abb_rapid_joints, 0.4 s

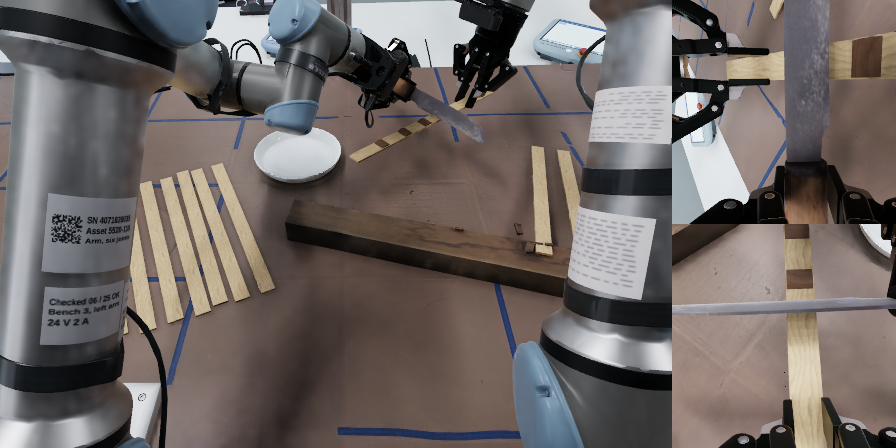R joints 83 -56 74 -91 -73 -138, 653 -239 126, -26 33 -91, 78 62 0, 23. L joints -109 -128 -95 -2 64 113, 663 -122 142, 44 -63 -64, -40 50 -77, 30. Camera -149 -14 601, 70 3 -71, 2 -100 -3
T_ROB_R: MoveAbsJ [83.4,-55.8,73.6,-90.7,-72.8,-138.0], vmax, fine, tool0;
T_ROB_R: g_MoveTo 23.4;
T_ROB_L: MoveAbsJ [-109.2,-127.9,-95.2,-2.2,63.6,112.8], vmax, fine, tool0;
T_ROB_L: g_MoveTo 29.5;

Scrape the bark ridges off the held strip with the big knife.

T_ROB_R: g_MoveTo 0.0;
T_ROB_L: MoveAbsJ [-106.3,-124.2,-104.6,2.2,61.6,115.1], vmax, fine, tool0;
T_ROB_L: g_MoveTo 0.2;
